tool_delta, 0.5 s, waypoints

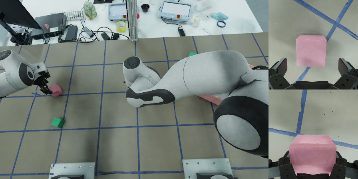R -30 801 337, 0 100 1, 21 1 -98, 54. L -587 781 375, -1 100 -1, 54 0 -84, 85. Camera 876, -4 91 41, 100 4 0

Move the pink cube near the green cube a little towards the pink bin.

R505492502500499499460 L502495513500500500500
